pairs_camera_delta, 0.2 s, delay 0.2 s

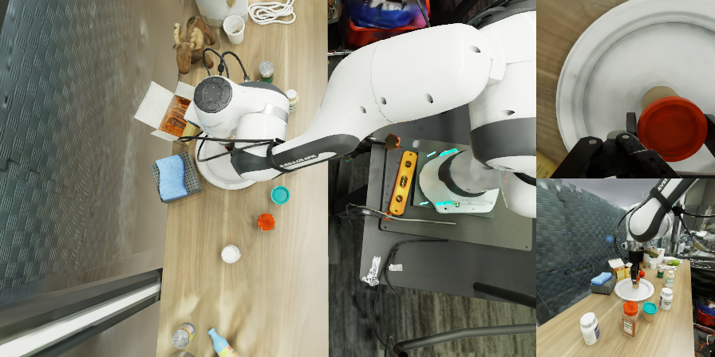R -95 -94 902, 1 15 99, 32 94 -14, 51. Camera 932, -1 -17 -99

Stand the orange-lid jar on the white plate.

position x=-7 y=+13 z=+11 rotation rx=-1.8 ry=+0.2 rz=+0.2 grip=+31
